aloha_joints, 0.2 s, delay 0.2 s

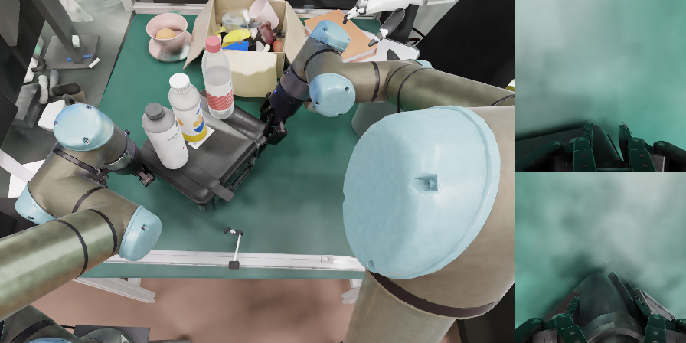R joints 95 -65 99 -116 -63 -95, 542 -5 89, -18 44 -88, -98 -18 11, 60. L joints 64 -94 141 -151 -80 17, 433 291 84, 28 7 -96, 63 74 24, 30. Camera 71 -8 771, 47 1 -88, 3 -100 0
[1.110, -1.634, 2.460, -2.629, -1.396, 0.302, 0.35, 1.650, -1.127, 1.734, -2.030, -1.100, -1.663, 0.69]

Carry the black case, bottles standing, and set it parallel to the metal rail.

[1.170, -1.580, 2.413, -2.677, -1.453, 0.485, 0.34, 1.642, -1.193, 1.844, -2.139, -1.074, -1.537, 0.68]
